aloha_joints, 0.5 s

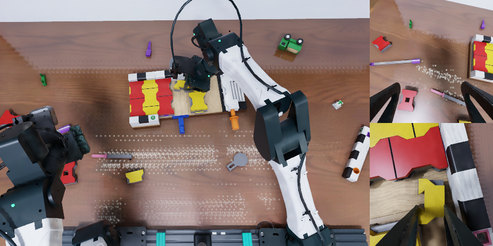R joints 25 145 128 -58 -26 -56, 468 41 54, 4 49 -87, 99 -10 -1, 31. L joints 18 48 45 -42 0 0, 245 339 212, 68 25 -69, 33 -94 -1, 80. Camera 54 30 794, 35 2 -93, 0 -100 -2
[0.319, 0.839, 0.789, -0.733, 0.005, 0.005, 0.88, 0.444, 2.523, 2.234, -1.012, -0.448, -0.977, 0.34]

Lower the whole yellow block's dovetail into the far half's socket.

[0.319, 0.839, 0.789, -0.733, 0.005, 0.005, 0.88, 0.419, 2.678, 2.536, -1.242, -0.497, -1.207, 0.31]
